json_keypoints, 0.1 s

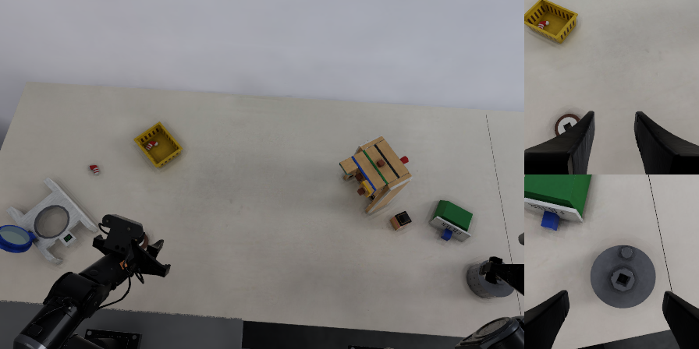R 211 -582 111, 17 -2 -98, -28 -96 -3, 95. L 235 215 161, 58 -20 -79, -33 -95 0, 39. Camera 71 -36 966, 39 2 -92, 6 -100 0
{"right": {"points": [190.2, -579.1, 229.3, 227.0, -526.5, 112.6, 194.6, -637.3, 109.6]}, "left": {"points": [165.1, 239.6, 255.9, 225.2, 187.6, 161.3, 244.3, 243.0, 161.2]}}

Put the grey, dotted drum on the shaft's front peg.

{"right": {"points": [186.7, -585.4, 224.7, 217.3, -532.1, 106.3, 194.0, -646.1, 106.1]}, "left": {"points": [165.2, 239.6, 255.9, 225.4, 188.1, 161.2, 244.2, 242.7, 161.1]}}
